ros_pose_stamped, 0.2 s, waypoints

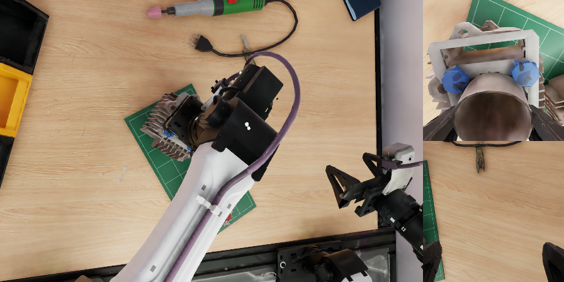R 256 -256 216, 61 16 -78, 24 -97 -1, 89. L 332 49 142, 8 0 -100, -63 -78 -4, 55. Camera 306 207 714, 0 -33 -94, -2 -94 33
right_pose: {position: {x: 0.2560, y: -0.2558, z: 0.2160}, orientation: {x: -0.936, y: -0.112, z: -0.330, w: 0.046}}
right_gripper: {position: 0.0894}
left_pose: {position: {x: 0.3321, y: 0.0492, z: 0.1417}, orientation: {x: -0.942, y: 0.334, z: -0.036, w: 0.011}}
left_gripper: {position: 0.0547}

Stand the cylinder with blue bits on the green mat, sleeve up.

right_pose: {position: {x: 0.2559, y: -0.2553, z: 0.2161}, orientation: {x: -0.935, y: -0.115, z: -0.332, w: 0.045}}
right_gripper: {position: 0.0902}
left_pose: {position: {x: 0.3343, y: 0.0471, z: 0.1358}, orientation: {x: -0.942, y: 0.335, z: -0.031, w: 0.011}}
left_gripper: {position: 0.0441}
